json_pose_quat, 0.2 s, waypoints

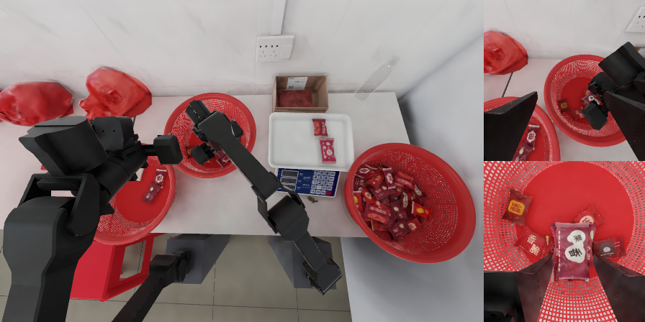R 414 111 76, 20 15 -97, 63 -78 1, 51. L 350 232 297, 77 1 -64, 2 -100 1, 86. Camera 183 -12 660, 28 5 -96, 2 -100 -5
{"right": {"position": [0.414, 0.111, 0.076], "rotation": [0.039, -0.935, -0.332, -0.118], "gripper": 0.051}, "left": {"position": [0.350, 0.232, 0.297], "rotation": [0.002, 0.905, 0.014, 0.424], "gripper": 0.086}}

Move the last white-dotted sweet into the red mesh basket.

{"right": {"position": [0.414, 0.097, 0.111], "rotation": [0.035, -0.962, -0.233, -0.138], "gripper": 0.053}}
